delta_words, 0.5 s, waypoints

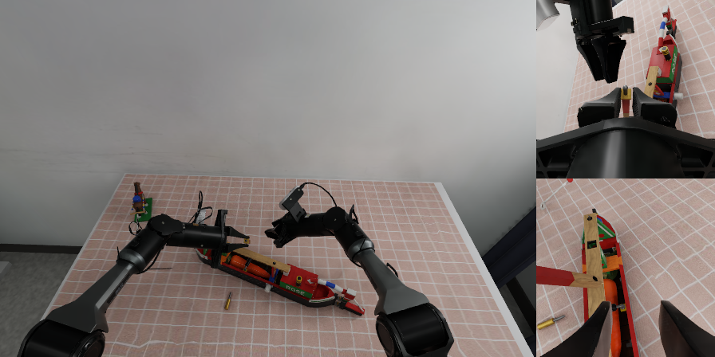R 10 681 471, -69 64 34, 52 12 84, 32. L -68 652 414, 81 53 24, -9 52 -85, 13. Camera 890, 0 71 70, 100 0 0

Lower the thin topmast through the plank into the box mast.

R left 41 up 16 near 67 tipaway 22 ccw 33 tipright 13 close 1 L left 8 down 6 near 26 tipnear 11 ccw 7 tipright 10 close 13
